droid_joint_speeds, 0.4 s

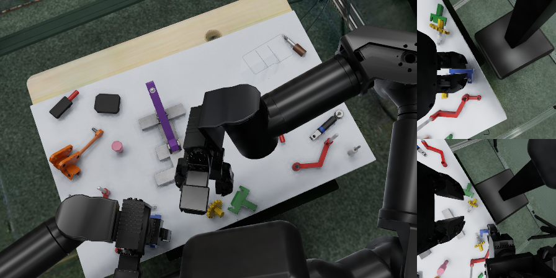R joints -106 -33 107 -128 -26 28 68, 266 -18 118, -26 8 -96, 50 86 -7, 50. L joints -68 56 -90 -129 -32 -45 -77, 228 133 18, -4 -6 -100, 50 86 -7, 14. Camera 131 40 1046, 25 -12 -96, -39 -92 1

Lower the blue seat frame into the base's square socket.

[0.06, -0.12, -0.18, 0.33, 0.14, -0.72, -0.07, 0.56, -0.26, 0.07, 0.14, 0.01, 0.33, -0.40, 0.02, 1.00]
